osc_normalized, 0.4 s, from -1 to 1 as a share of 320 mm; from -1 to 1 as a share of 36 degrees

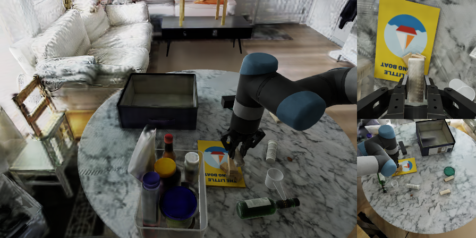R 612 -3 105, 1 0 -100, -51 -86 0, 23. Camera 359 434 613, 60 -49 -63, -63 -78 0

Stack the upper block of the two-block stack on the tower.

[0.006, 0.013, -0.022, 0.000, 0.000, 0.000, 1.00]
